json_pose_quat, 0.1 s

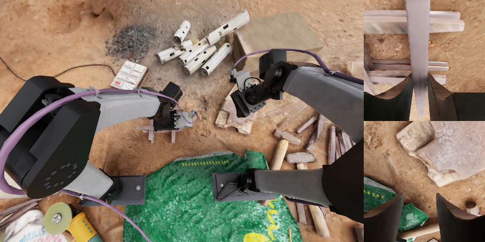R 276 -266 181, 20 13 -97, 51 -86 -1, 46. L 244 77 96, 0 -13 -99, -100 0 0, 19. Camera 51 -1 676, 36 -2 -93, -3 -100 1
{"right": {"position": [0.276, -0.266, 0.181], "rotation": [0.035, -0.958, -0.261, -0.115], "gripper": 0.046}, "left": {"position": [0.244, 0.077, 0.096], "rotation": [0.047, 0.706, -0.706, 0.044], "gripper": 0.019}}

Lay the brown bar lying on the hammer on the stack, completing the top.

{"left": {"position": [0.243, 0.076, 0.090], "rotation": [0.047, 0.707, -0.705, 0.041], "gripper": 0.000}}
